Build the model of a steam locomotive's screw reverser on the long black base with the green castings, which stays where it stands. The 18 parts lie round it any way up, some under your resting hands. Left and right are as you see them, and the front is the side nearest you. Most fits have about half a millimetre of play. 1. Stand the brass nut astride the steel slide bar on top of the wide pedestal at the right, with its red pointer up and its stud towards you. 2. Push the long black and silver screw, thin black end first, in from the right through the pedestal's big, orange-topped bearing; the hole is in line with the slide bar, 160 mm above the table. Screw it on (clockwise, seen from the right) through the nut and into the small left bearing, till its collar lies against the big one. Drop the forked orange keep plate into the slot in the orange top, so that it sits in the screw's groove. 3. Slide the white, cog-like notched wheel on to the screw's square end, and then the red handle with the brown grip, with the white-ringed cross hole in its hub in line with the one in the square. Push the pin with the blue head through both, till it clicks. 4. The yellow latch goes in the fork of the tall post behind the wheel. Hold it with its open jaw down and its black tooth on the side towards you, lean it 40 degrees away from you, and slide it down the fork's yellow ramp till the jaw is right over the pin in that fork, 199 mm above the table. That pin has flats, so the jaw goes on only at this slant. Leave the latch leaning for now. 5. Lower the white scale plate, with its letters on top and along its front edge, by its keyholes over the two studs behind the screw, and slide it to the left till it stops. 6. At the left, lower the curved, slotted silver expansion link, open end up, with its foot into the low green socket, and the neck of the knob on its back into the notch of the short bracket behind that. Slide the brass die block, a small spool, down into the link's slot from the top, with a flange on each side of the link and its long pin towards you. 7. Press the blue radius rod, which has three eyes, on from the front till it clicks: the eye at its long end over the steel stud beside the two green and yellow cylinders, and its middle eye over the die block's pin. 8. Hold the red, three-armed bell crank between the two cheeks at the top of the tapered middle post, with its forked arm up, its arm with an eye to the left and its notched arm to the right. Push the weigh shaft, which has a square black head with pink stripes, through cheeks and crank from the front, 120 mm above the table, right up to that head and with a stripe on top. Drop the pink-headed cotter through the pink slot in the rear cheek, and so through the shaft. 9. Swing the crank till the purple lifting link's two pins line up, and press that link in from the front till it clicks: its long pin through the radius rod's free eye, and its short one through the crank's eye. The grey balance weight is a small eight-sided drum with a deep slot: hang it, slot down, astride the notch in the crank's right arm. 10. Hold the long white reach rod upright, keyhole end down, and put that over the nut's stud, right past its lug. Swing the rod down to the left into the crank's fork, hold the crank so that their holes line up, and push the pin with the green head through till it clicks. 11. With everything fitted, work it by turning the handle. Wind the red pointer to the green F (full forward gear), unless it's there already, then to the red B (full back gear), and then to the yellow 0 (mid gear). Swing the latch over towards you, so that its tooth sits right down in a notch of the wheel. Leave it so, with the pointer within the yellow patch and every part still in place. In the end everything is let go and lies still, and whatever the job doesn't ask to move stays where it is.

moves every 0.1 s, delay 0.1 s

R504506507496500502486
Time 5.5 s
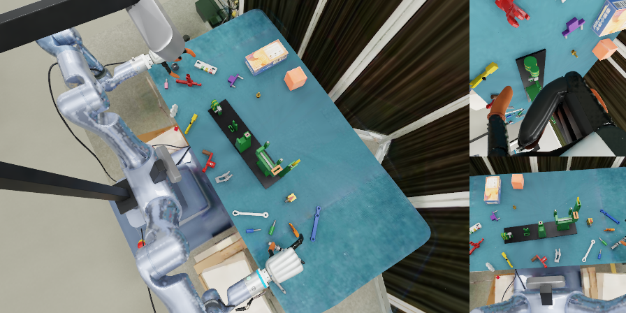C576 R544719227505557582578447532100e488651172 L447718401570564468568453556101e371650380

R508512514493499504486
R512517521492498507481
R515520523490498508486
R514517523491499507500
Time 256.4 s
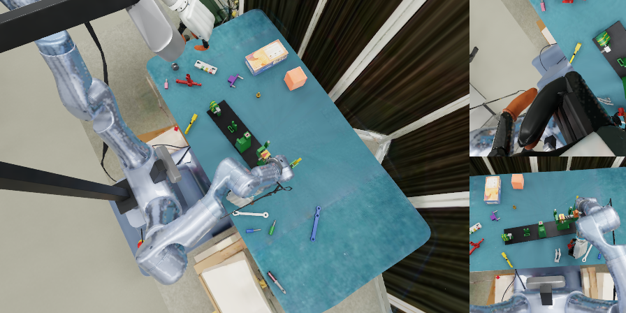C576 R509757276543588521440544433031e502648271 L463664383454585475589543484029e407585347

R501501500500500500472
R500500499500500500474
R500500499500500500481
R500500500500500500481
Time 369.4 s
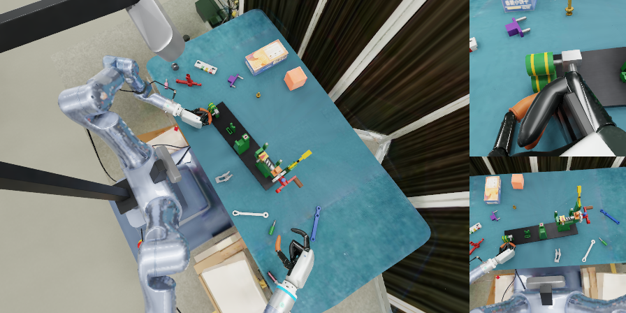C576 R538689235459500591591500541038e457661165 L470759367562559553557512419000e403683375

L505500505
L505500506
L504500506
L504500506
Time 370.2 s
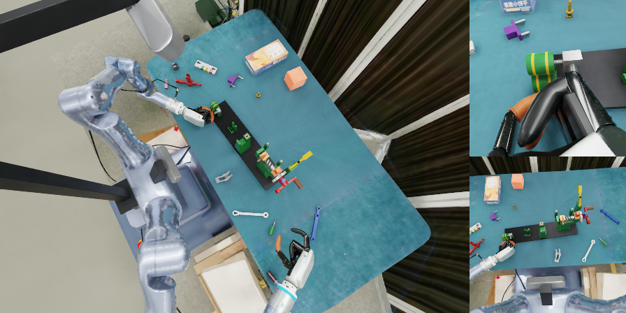C576 R538689235459500591591500541038e457661165 L472759369562559552557512419000e404683375

L501500504
L501500504
L501500503
L501500503
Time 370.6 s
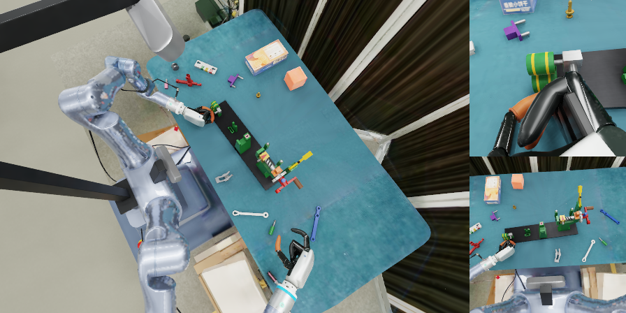C576 R538689235459500591591500541038e457661165 L473759369562558552557512419000e404682375

L501500503
L501500503
L493493498
L485486493
L484480502495496500500
L485476513491492500500
L491479519489489498514
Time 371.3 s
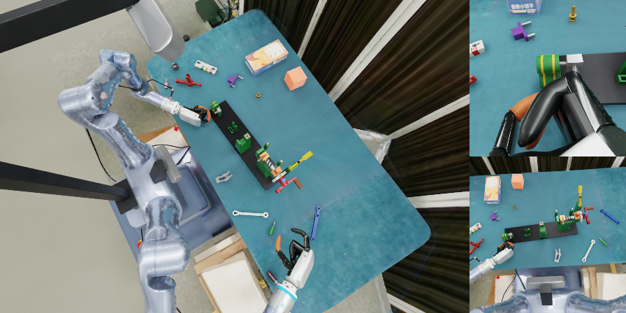C576 R538689235459500591591500541038e457661165 L468753369560560553561508421000e401678379

L495486519488487498510
L497490518488487497514
L496491518487487497511
L496491518487487498516
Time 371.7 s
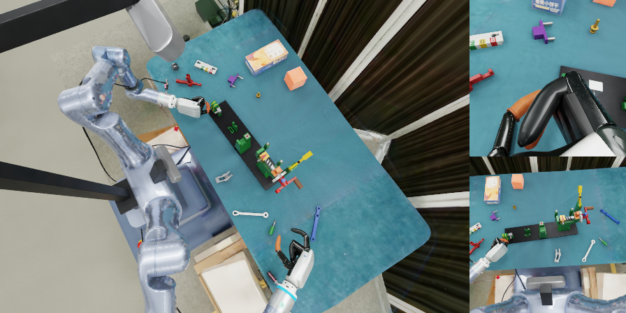C576 R538689235459500591591500541038e457661165 L466747376553568551574492433011e397675380

L497492518487487498513
L497492519488487498517
L496493518487487498513
L496494518487486497517
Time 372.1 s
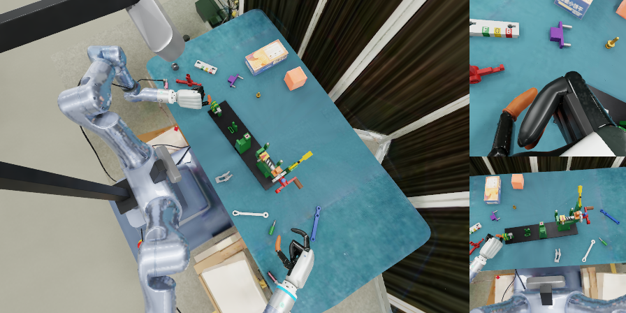C576 R538689235459500591591500541038e457661165 L465744383546576545585478451030e394674380

L496495518488486497513
L496496517487487498507
L496496518487487498500
L497496518487487498500
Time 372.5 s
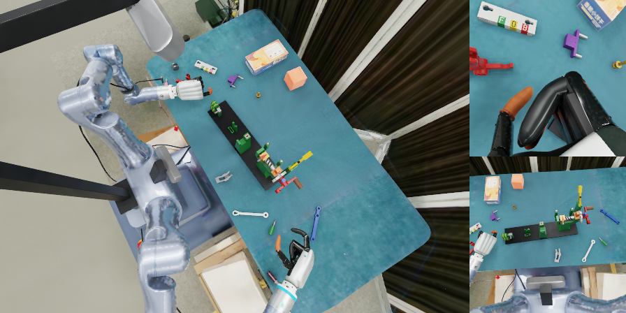C576 R538689235459500591591500541038e457661165 L464742390541583538591467474042e392673381

L497497518487487498500
L496498518487487498500
L496499518487487498500
L496500518488487499500
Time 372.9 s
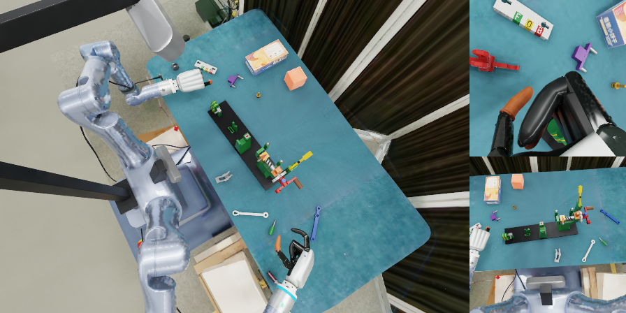C576 R538689235459500591591500541038e457661165 L464741397537588528592461499042e390670382

L496500518487487499500
L496501517487487498500
L496501517487487498500
L496502517487487498500
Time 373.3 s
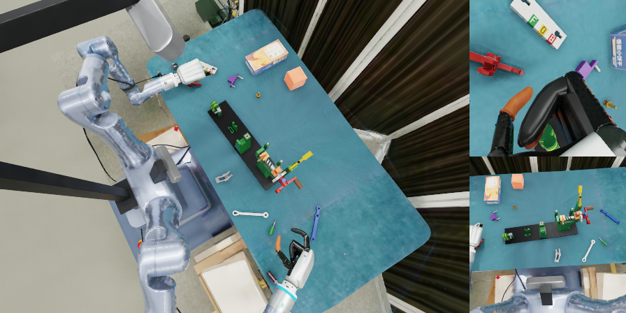C576 R538689235459500591591500541038e457661165 L463741404536592517589461524042e390667383

L496502518487487498500
L497503517487487498500
L498504517487487498500
L498505517487487498500
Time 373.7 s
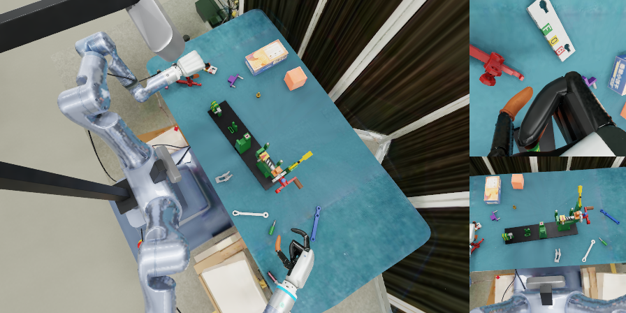C576 R538689235459500591591500541038e457661165 L461742411537593506581465548042e389664384

L497505517487487498500
L497505517487487498500
L497505517487488498500
L498506516487488498500
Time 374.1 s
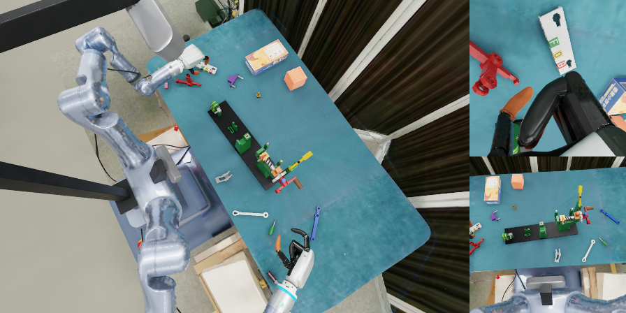C576 R538689235459500591591500541038e457661165 L461745418540592495568474569042e390661385

L497507517487487498500
L497508518487487498500
L497509519487487498500
L499513518490491498500
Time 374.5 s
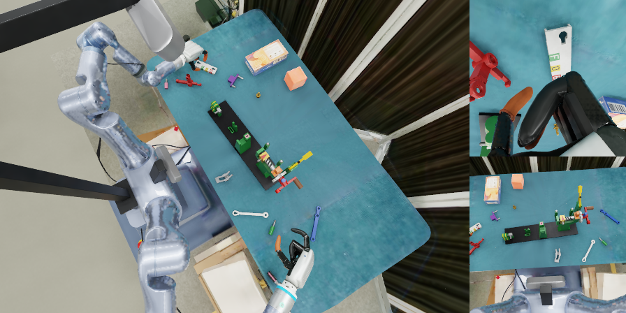C576 R538689235459500591591500541038e457661165 L460748425545588485553488584042e392658386

L500515515494495499500
L500515511496496500500
L501513508496497500500
L501508505
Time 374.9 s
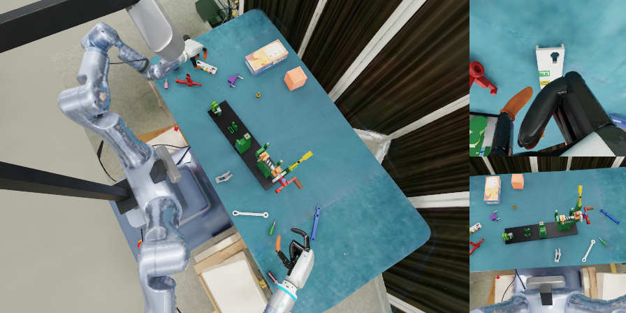C576 R538689235459500591591500541038e457661165 L459754431547586481545495589042e394659386

L502507501
L503507499
L504507498
L504507498
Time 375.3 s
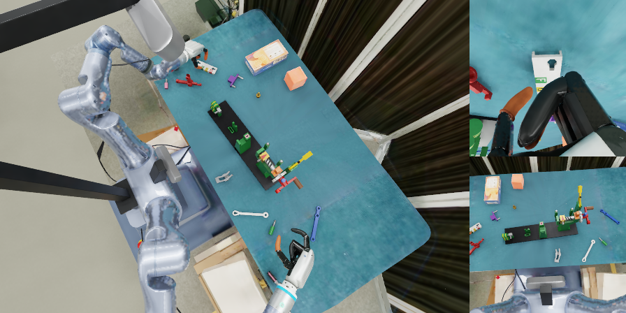C576 R538689235459500591591500541038e457661165 L460757432548586481544496590042e396662385

L504507498
L503507498
L502505499
L501503499
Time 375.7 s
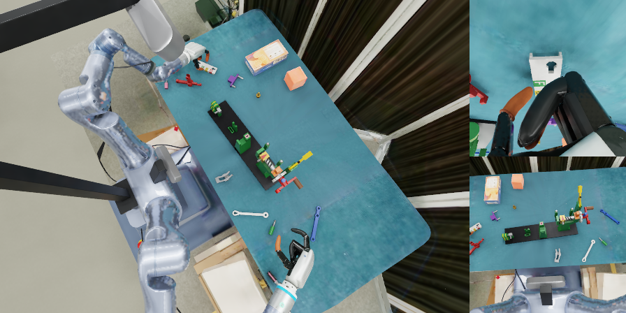C576 R538689235459500591591500541038e457661165 L461759432548586481544496590042e397664385

hold
hold
hold
L502503499
L503505499
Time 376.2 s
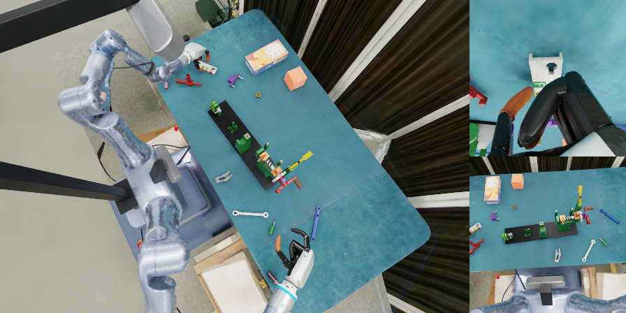C576 R538689235459500591591500541038e457661165 L462760432548586480544496590042e397665385

L503505498
L502504498
L502504499
L502504499
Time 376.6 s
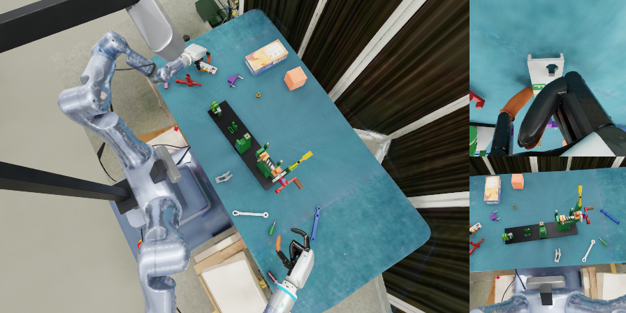C576 R538689235459500591591500541038e457661165 L463761431548586480544496590042e398666384

L501502499
hold
hold
hold
L500500500500500500492
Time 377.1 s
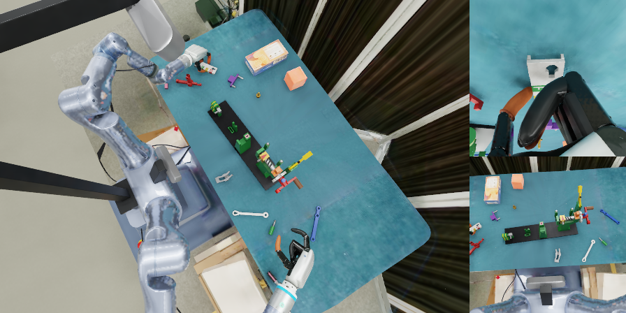C576 R538689235459500591591500541038e457661165 L463762431548586480544496590042e399667384

L500501500500500500492
L500501500500500500460
L500501499500500500463
L500500499500500500471
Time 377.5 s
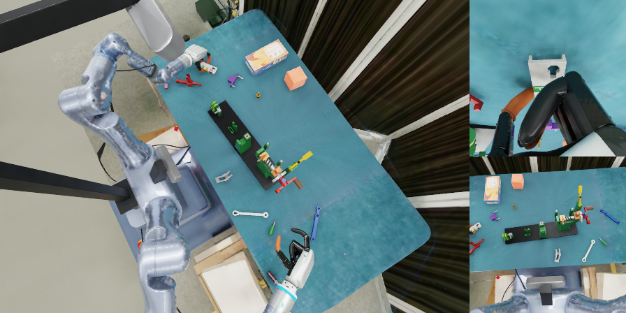C576 R538689235459500591591500541038e457661165 L463762431548586480544496590035e399667384

L500500500500500500471
L500500500500500500471
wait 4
L500489499
L500477499
L507468490
L515465478501501500490
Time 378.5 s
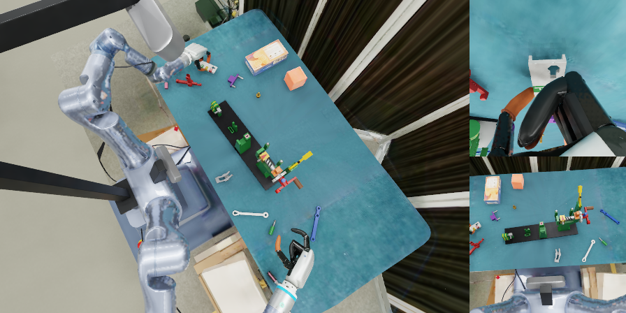C576 R538689235459500591591500541038e457661165 L464757429547586480545496589035e398663385

L519472471
L517479474500502499490
L516483474499503500490
L509489485
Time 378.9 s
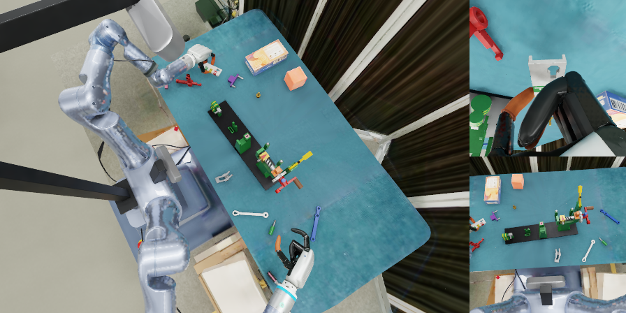C576 R538689235459500591591500541038e457661165 L471747418546586478548496588035e401656387

L510489485500502499490
L512487478500502500490
L518484472500503500490
L511490485
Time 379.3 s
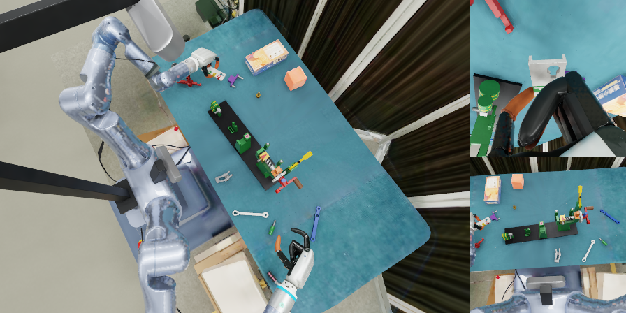C576 R538689235459500591591500541038e457661165 L476742409545586476551497586035e404654387

L510491484500502500490
L512489476500503501490
L518485470499504500490
L510491483
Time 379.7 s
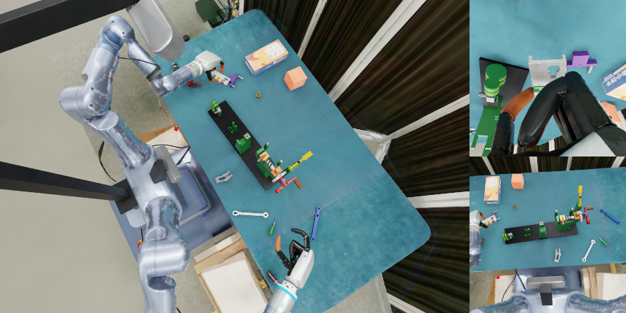C576 R538689235459500591591500541038e457661165 L481737400544586475554497584035e409653387

L510492483500502499490
L513490476500502500490
L519487469499504500490e524497495
L511492482
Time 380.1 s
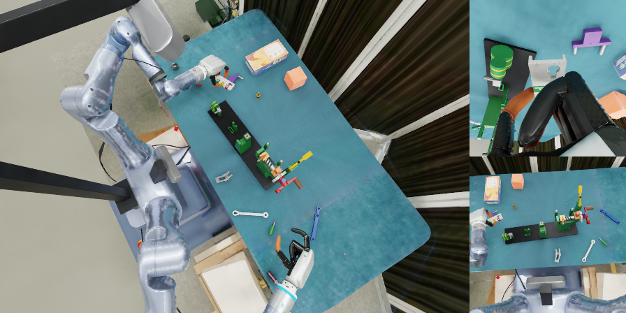C576 R538689235459500591591500541038e457661165 L486733391543586473557497582035e415653386

L510492482500502500490
L512490476500502501490
L518487469499504500490
L510493482
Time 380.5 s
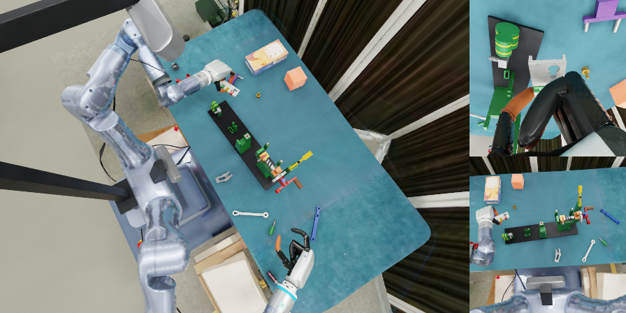C576 R538689235459500591591500541039e457661165 L492728382542586471561497579035e423652384

L510493482500502500490
L513490476500503501490
L518487468499504500490
L510493481
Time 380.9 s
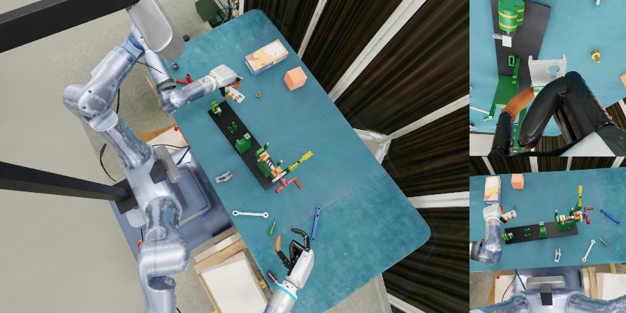C576 R538689235459500591591500541039e457661165 L497724373541586469564497577035e430652380

L510494481500502500490
L513492476500503501490
L518489469499504500490
L510494483
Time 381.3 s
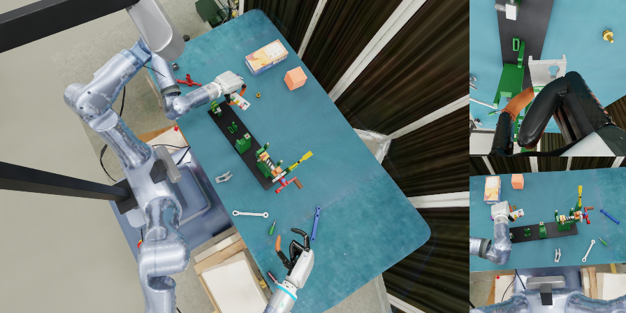C576 R538689235459500591591500541039e457661165 L503721363539586467567498574035e437652376

L510494482500502500490
L513492476500503501490
L518489469499504500490
L510494483
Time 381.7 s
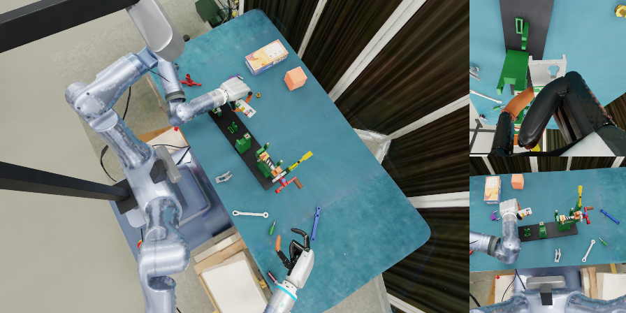C576 R538689235459500591591500541039e457661165 L508717354538586466570498571035e444651371

L510494482500502500490
L513493476500503501490
L518490468499504500490
L510495481
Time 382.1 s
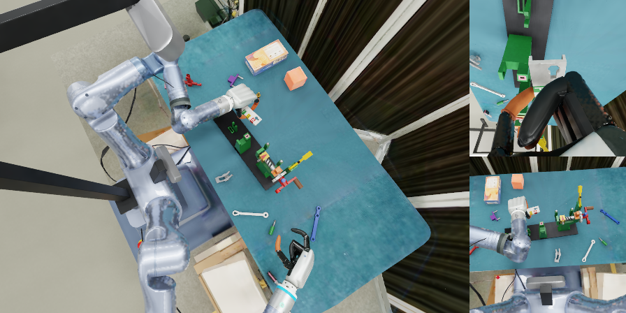C576 R538689235459500591591500541039e457661165 L513714345536586464573498569035e450650365

L510495482500502501490
L513493476500503501490
L518490468499504500490
L510496481
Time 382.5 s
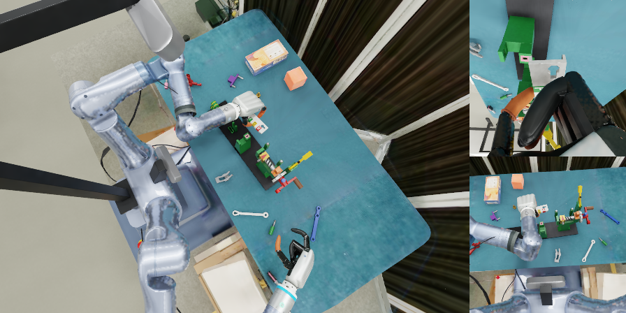C576 R538689235459500591591500541039e457661165 L519711335534586462575499566035e455649358

L510496481500502500490
L514494475500503501490
L518491468499504500490
L510496481
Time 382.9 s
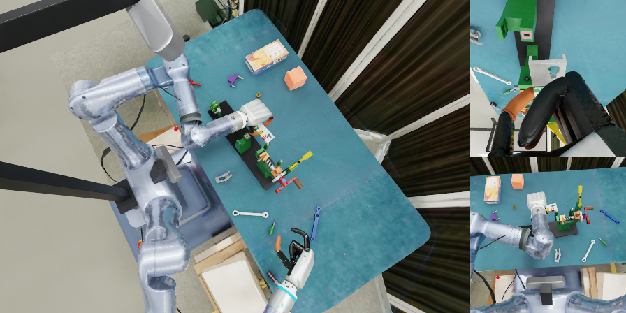C576 R538689235459500591591500541039e457661165 L525708326532586461578499563035e459647351

L509497481500502500490
L514495475500503501490
L517493468499504501490
L510496481
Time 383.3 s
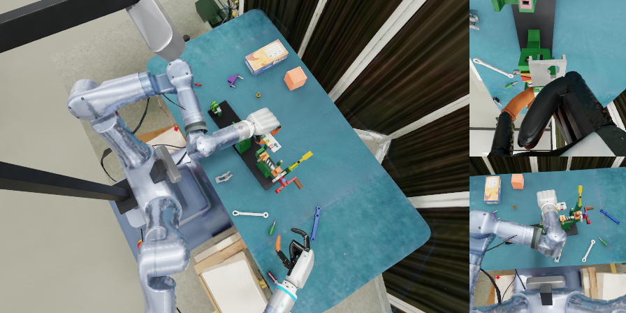C576 R538689235459500591591500541039e457661165 L530706316531586460580499559035e462646343

L508502484
L509506483
L509507481
L507505486
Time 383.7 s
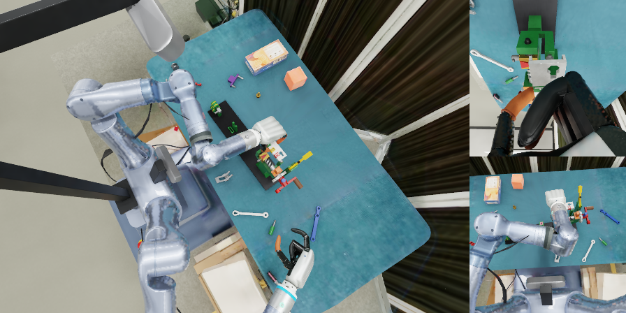C576 R538689235459500591591500541039e457661165 L534706309530586459581500559035e464646336

L505503490
L502506495
L501508498
L500508500
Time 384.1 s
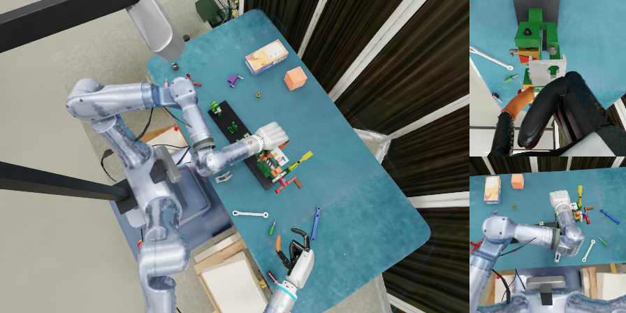C576 R538689235459500591591500541039e457661165 L536708305530586459581500558035e464647331

L500508500
L500508500
L500508500
L500506501
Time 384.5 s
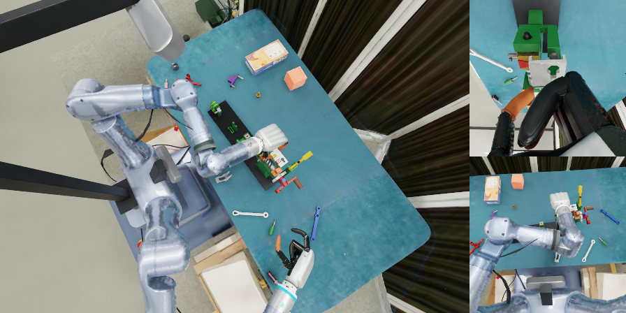C576 R538689235459500591591500541039e457661165 L536711305530586459581500558035e464649331

L500503501
hold
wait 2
L501503499501501500490
L502505498
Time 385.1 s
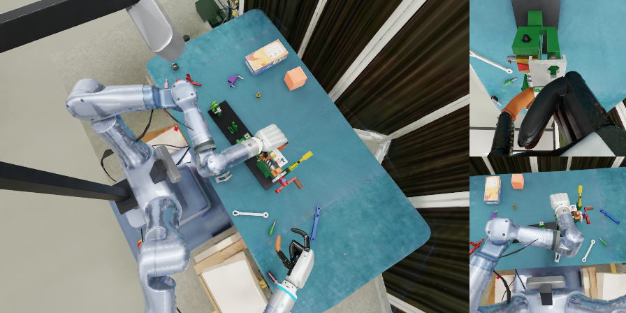C576 R538689235459500591591500541039e457661165 L536713305530586459581500558035e464650331

L501506499
L500505499
L499504500
L500503500
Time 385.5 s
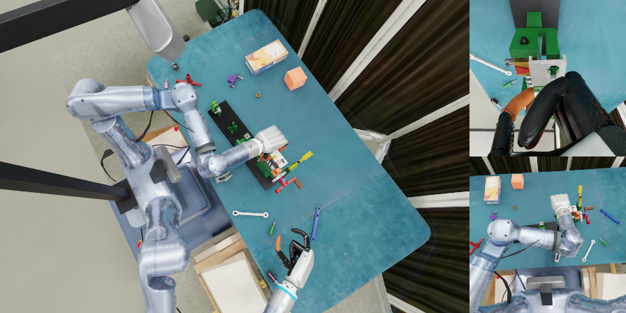C576 R538689235459500591591500541039e457661165 L536715305529586459582499558035e464651330

L500503500
L500503500
L500503500
L500500500
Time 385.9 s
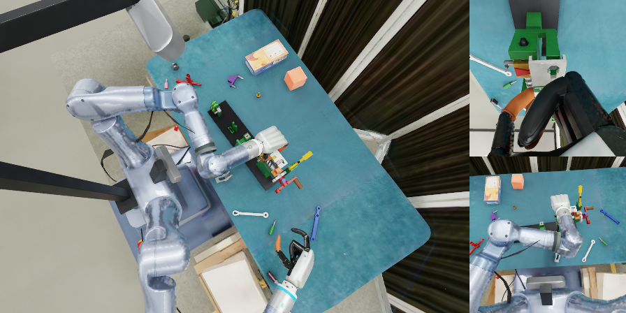C576 R538689235459500591591500541039e457661165 L537715305530586459582499558035e464652330

hold
hold
hold
hold
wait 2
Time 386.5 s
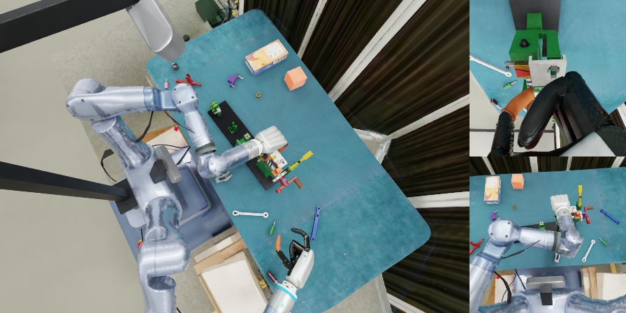C576 R538689235459500591591500541039e457661165 L536716305529586459582499558035e464652330

L501500500
L500501500
L500502499
L500502499
L500500500
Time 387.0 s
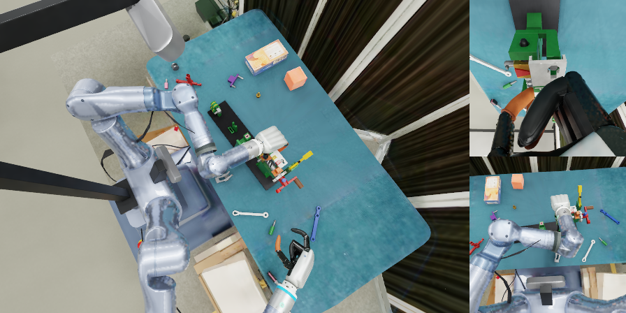C576 R538689235459500591591500541039e457661165 L537716305529587459582499558035e464652330

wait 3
L500498500
L500497499
L500498500
hold
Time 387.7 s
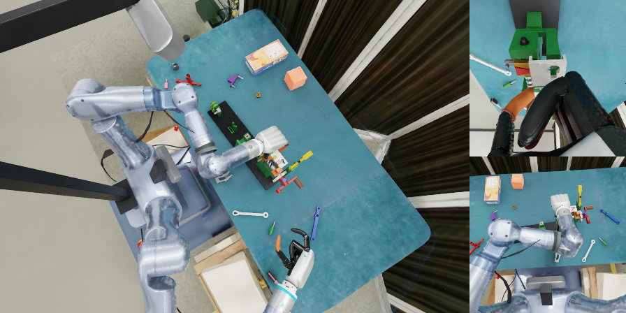C576 R538689235459500591591500541039e457661165 L537715305529586459582499558035e464651330

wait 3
L501500501
L502500501501499500490
L502500501
hold
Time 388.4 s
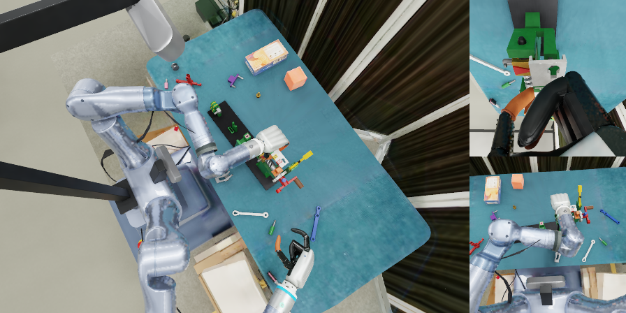C576 R538689235459500591591500541039e457661165 L537714305530587460581499558035e464651329

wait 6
L500501500
L500502500
L500503500
L500504500
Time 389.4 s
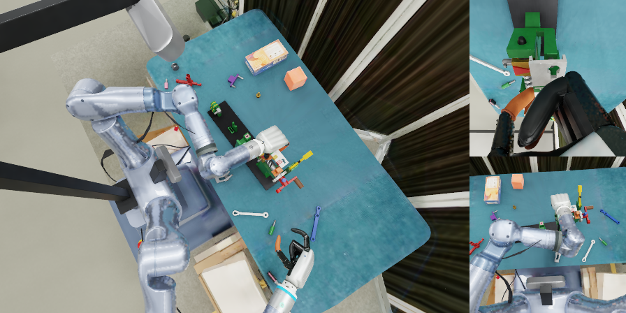C576 R538689235459500591591500541039e457661165 L537715305530587460581499558035e464651329

L500500500
L500500500
hold
hold
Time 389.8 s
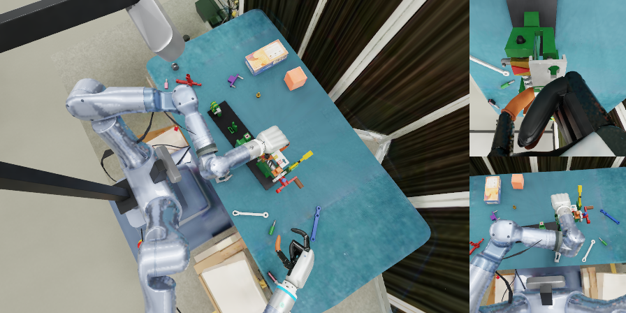C576 R538689235459500591591500541039e457661165 L538715305530587460581498558035e464651329

hold
L498499501
L497497501
L497497500
L497498499
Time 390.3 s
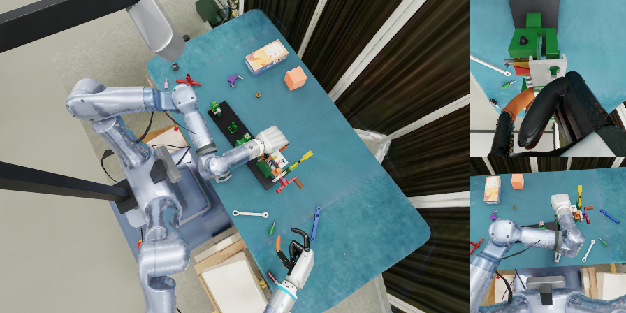C576 R538689235459500591591500541039e457661165 L537715305529587460581499558035e464651329

L498499499
hold
hold
hold
